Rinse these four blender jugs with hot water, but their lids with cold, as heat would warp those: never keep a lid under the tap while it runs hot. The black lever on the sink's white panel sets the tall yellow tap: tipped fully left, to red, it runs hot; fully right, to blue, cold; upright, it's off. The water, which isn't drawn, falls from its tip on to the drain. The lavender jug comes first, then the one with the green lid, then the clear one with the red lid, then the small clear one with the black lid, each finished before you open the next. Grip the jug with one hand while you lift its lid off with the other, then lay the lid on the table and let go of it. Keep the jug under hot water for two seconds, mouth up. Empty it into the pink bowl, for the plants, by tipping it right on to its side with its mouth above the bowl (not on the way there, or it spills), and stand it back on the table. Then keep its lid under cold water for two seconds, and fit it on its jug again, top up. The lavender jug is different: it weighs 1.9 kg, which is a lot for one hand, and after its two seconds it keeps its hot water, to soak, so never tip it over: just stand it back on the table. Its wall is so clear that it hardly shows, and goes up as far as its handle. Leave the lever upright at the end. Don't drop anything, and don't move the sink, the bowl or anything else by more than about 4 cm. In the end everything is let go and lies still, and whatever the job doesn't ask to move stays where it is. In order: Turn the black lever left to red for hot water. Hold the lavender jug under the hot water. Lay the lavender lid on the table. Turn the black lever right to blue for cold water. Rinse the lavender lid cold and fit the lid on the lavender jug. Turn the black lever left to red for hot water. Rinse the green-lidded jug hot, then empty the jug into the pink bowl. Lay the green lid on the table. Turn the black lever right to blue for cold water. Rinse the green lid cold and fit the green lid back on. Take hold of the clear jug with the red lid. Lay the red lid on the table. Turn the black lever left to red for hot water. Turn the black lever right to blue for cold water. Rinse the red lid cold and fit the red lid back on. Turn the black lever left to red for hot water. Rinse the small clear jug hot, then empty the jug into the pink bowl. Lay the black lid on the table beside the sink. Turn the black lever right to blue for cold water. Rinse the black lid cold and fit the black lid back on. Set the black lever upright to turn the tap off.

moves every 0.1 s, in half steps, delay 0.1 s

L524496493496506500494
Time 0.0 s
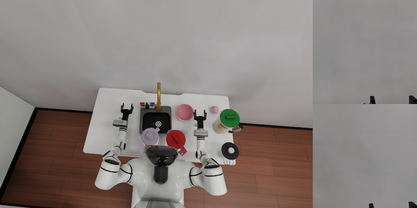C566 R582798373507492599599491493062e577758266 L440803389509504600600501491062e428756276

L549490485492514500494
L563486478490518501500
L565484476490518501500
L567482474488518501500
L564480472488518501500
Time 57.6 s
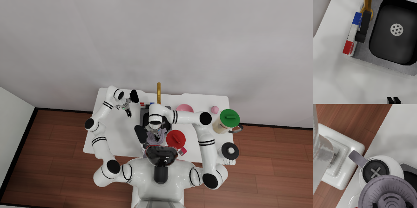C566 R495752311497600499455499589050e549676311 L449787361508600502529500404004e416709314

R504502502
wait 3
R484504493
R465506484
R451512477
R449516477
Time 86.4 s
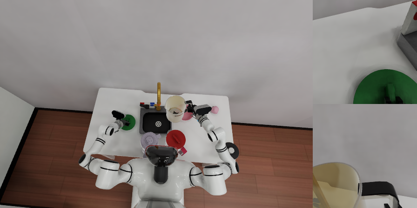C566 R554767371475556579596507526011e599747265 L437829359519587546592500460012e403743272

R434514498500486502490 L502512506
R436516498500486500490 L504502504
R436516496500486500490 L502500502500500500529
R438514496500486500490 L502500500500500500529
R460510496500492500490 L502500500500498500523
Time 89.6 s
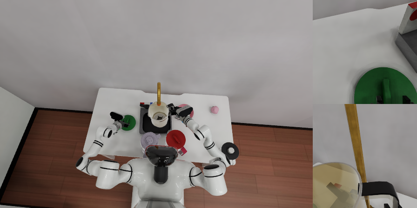C566 R526774369459556572589507545011e591750272 L436823356520586546592500461039e400741268

hold
hold
hold
hold
hold
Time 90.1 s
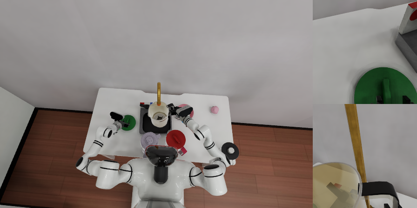C566 R526774369459556572589507545011e591750272 L436823356520586546592500461039e400741268

hold
hold
hold
hold
hold
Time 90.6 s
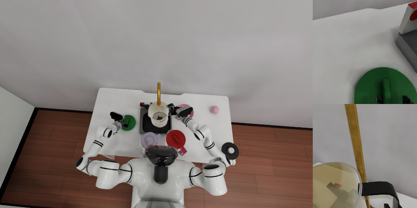C566 R526774369459556572589507545011e591750272 L436823356520586546592500461039e400741268

hold
hold
hold
R521494511
R543488522500498500490
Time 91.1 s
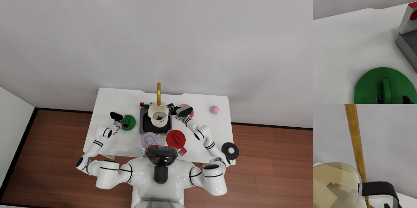C566 R526774369458556571588508546011e593749272 L436823356520586546592500461039e400741268

R566482534
R568480536500500500490
R564480534
R566480536500500500490
R568486534 L513490515512508501468
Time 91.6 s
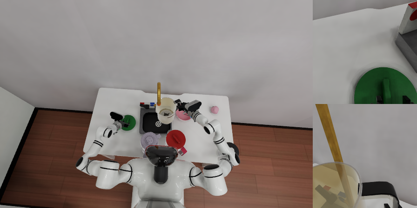C566 R541770377457556570587507548011e602741274 L436823356520586546592500461039e400742267

R570488532 L528478530524516501468
R570490530500500502490 L540472536528518498479
R570490530 L540472536530518498500
R574492530 L540470536530520498500
R572496528 L538470532530520498500
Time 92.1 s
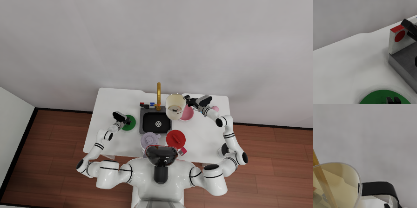C566 R557768384456556570587507550011e609733276 L444816365528573562585512448005e400742265

R572498524 L536466532530520498500
R571500520498504502490e512478507 L534466530528520498500
R571498518498506502490e512478505 L534464532528520498500
R571496518498506502490 L534462532530520496500
R565482512498506492490 L532464532528522494500
